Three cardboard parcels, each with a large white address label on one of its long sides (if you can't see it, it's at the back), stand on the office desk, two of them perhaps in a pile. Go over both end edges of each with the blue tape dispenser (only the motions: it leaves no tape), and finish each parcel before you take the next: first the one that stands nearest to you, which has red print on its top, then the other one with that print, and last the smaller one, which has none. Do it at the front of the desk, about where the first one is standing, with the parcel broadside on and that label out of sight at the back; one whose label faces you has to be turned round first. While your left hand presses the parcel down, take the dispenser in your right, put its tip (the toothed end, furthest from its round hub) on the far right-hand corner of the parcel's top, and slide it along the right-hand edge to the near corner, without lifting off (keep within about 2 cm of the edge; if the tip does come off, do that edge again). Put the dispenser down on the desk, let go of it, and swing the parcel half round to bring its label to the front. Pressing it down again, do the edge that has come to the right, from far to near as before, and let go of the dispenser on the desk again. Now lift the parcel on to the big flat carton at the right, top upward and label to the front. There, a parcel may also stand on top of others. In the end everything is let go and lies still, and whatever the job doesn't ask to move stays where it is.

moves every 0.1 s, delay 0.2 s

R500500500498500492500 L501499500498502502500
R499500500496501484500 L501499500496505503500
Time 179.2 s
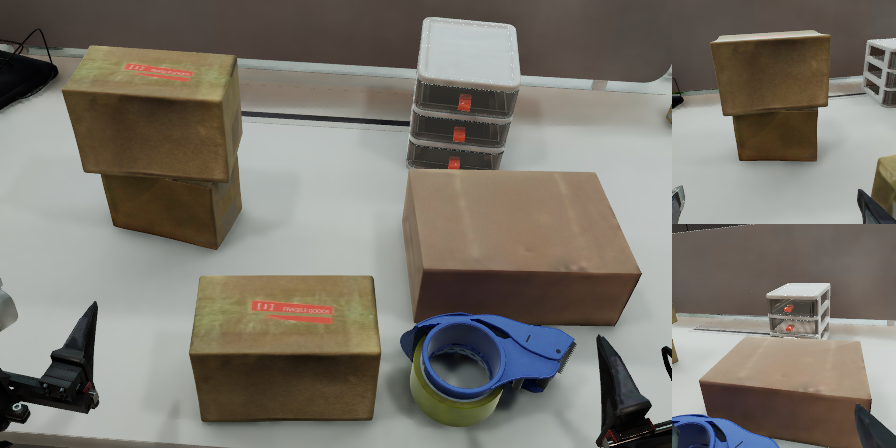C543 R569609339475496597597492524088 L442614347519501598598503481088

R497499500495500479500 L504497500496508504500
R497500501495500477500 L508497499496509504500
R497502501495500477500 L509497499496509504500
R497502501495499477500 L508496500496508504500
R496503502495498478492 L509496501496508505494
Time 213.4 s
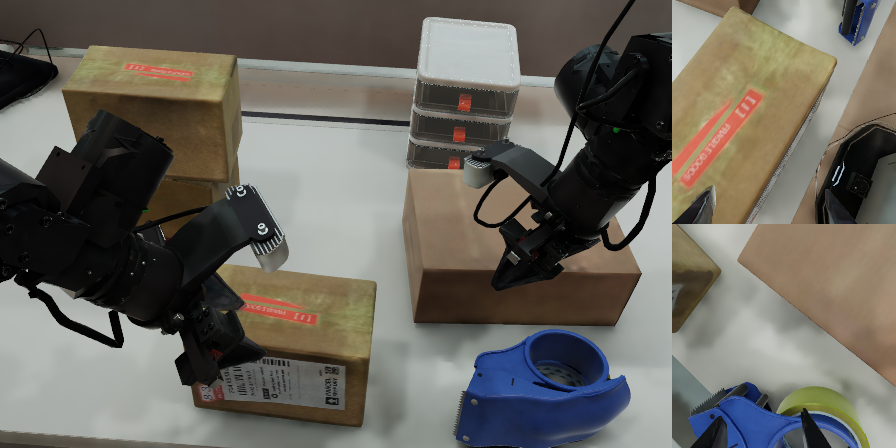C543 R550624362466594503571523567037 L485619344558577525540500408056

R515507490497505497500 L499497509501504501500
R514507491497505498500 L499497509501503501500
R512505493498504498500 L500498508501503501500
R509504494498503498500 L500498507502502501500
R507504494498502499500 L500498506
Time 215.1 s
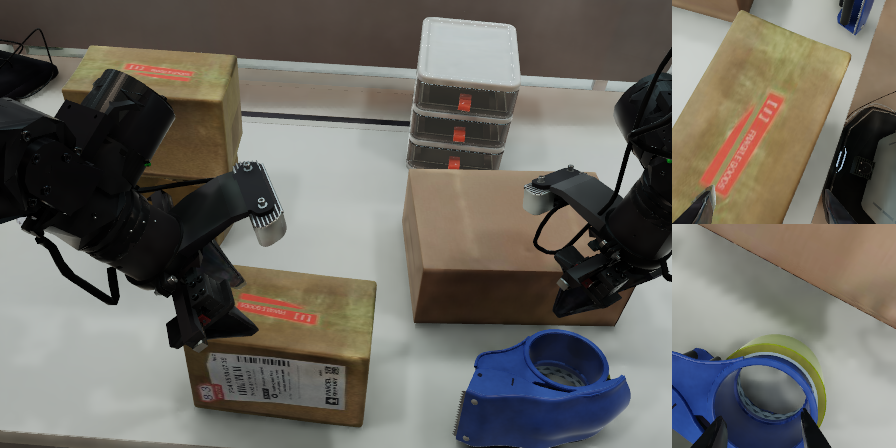C543 R562628358475597504581518556037 L484618348558579519531500405056

R498500498 L499500501
hold
hold
hold
hold
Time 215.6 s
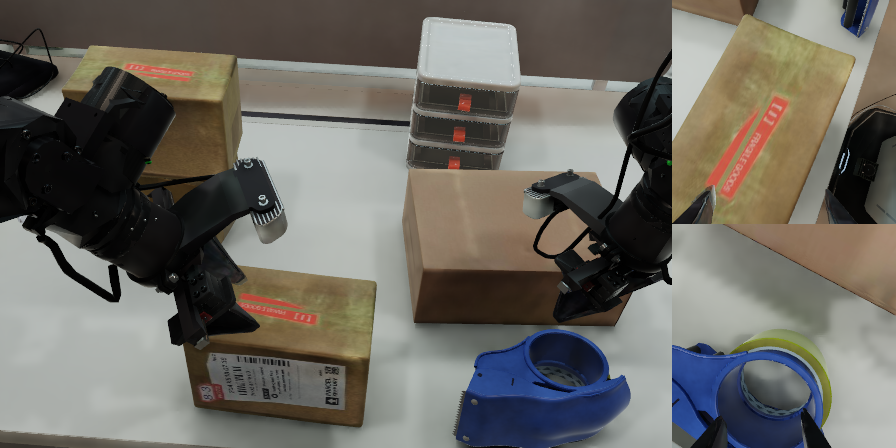C543 R562628357475597503580520556037 L484618349558579520532501405056

R510507497499506496500 L501506507499504502500
R520514493499512492500 L502512514498508503500
R527522492498515488500 L503515516497511503500
R527526495499516487500 L505514514497512503500
R518518499500511491500 L504508507498508501500
R508516503502505496500 L502509500499504500500
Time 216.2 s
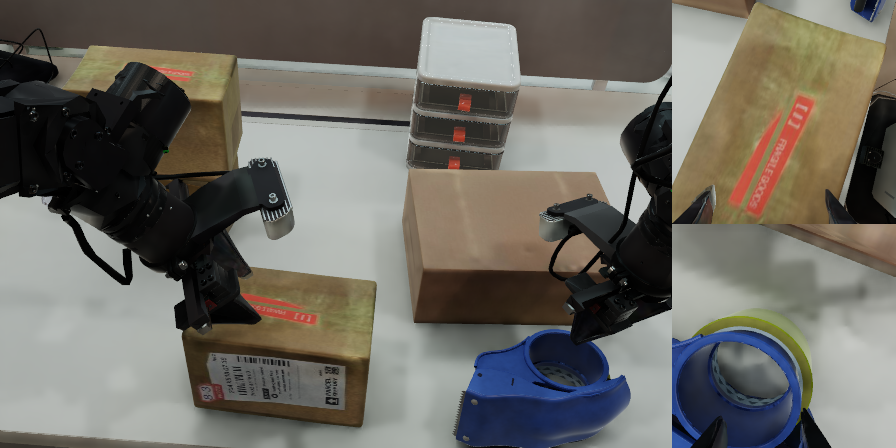C543 R570636352487599501591511540037 L485623356555583512521500402056

R501520504 L502511497
R500525503 L499515494497501501500
R499527505 L496516492494501503500
R499524505 L493519490493500505500
R499520504 L491523487491499507500
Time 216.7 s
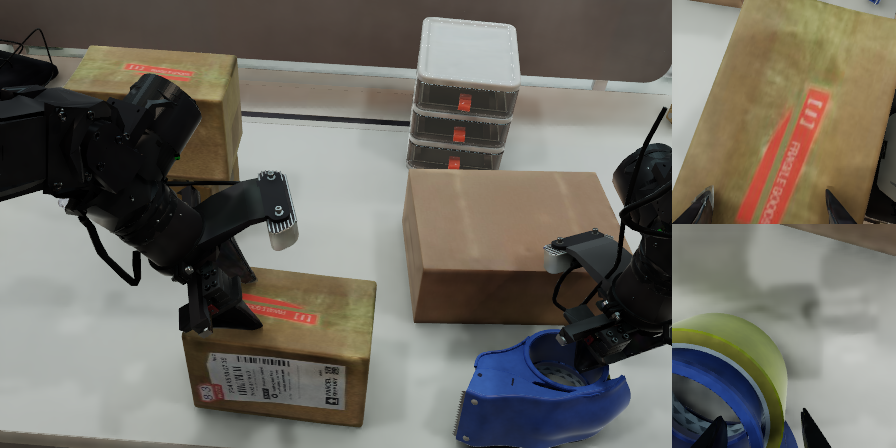C543 R571647353489599503592510538037 L485627356555583510519500402056

R500511503501500499463 L491522487492499507500
R501505502500500499463 L491522488492499507500
R502502501500500498479 L491521488492499507500
R502502500500500499480 L491521488492499507500
R502502500500500499480 L491521487492500507500
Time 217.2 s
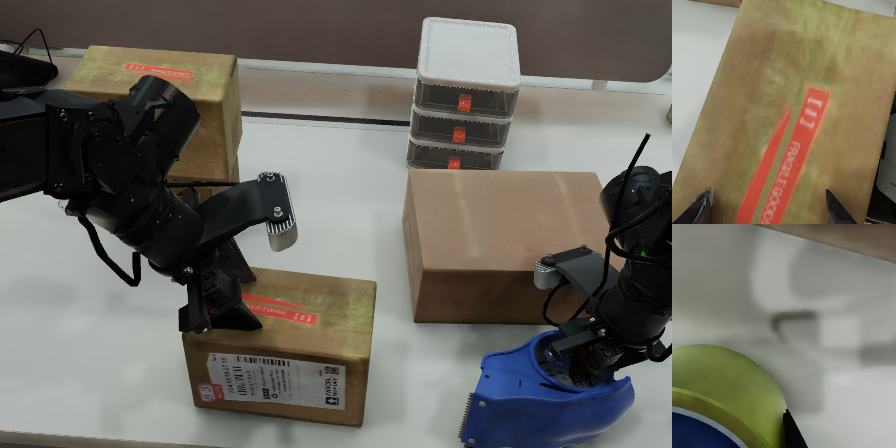C543 R570650353489599503592509537021 L485627356555583510519500402056

R501502500500500499480 L491521488492500507500
R501502500 L491521488492499507500
R502502500 L491521488492499507500
R502496500 L491521488492499507500
R501489501 L491521488492499507500
R498476505506497497490 L491521488492499507500
R494464510513495496490 L491521488492499507500
